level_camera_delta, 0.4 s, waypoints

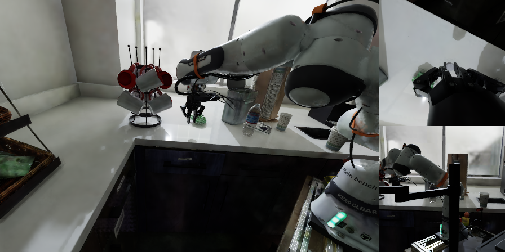R 46 324 763, 1 100 5, -92 2 -38, 29. Camera 392, 5 42 91, 99 -11 0

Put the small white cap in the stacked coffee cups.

R640375479495503501490
